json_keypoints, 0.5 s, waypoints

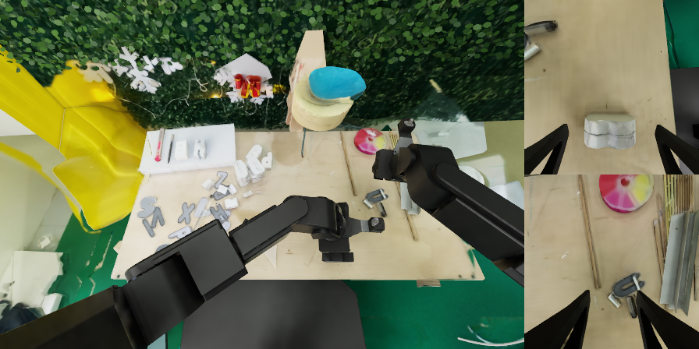R 514 -290 130, 41 -6 -91, -15 -99 -1, 46. L 357 -175 58, -4 -49 -87, -100 9 0, 88. Base. Camera 216 20 656, 48 1 -88, -1 -100 -1
{"right": {"points": [464.1, -283.1, 239.5, 518.8, -257.2, 130.8, 508.6, -322.6, 130.2]}, "left": {"points": [362.0, -116.4, 162.4, 303.2, -170.4, 57.8, 410.8, -179.8, 57.9]}, "base": [0.0, 0.0, 0.000]}

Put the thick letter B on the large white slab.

{"right": {"points": [463.1, -283.1, 238.8, 517.9, -257.0, 130.1, 507.6, -322.8, 129.5]}, "left": {"points": [365.2, -118.9, 129.7, 304.9, -168.3, 23.4, 413.0, -182.0, 24.3]}}
